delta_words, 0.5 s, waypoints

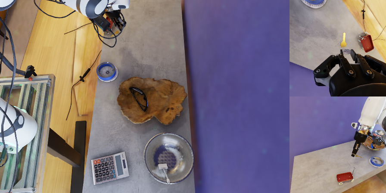R -132 812 804, 11 98 19, -67 -7 74, 32. Camera 937, 0 89 45, 100 0 0

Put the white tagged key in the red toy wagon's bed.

R left 57 down 21 away 114 ccw 12 tipleft 1 close 32
